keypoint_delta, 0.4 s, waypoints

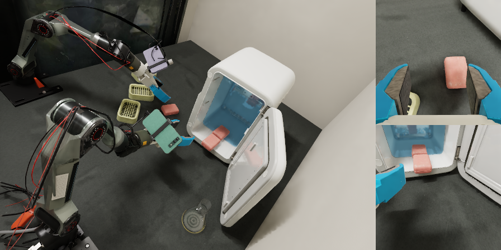R 169 680 640, 71 36 60, 65 -1 -76, 84. L 68 693 882, 65 69 31, 42 0 -91, 86. Camera 786, 19 69 70, 96 -27 0

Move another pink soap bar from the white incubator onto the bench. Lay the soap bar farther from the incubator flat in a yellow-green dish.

R550488427467505514492506526 L540512464501496513499496502
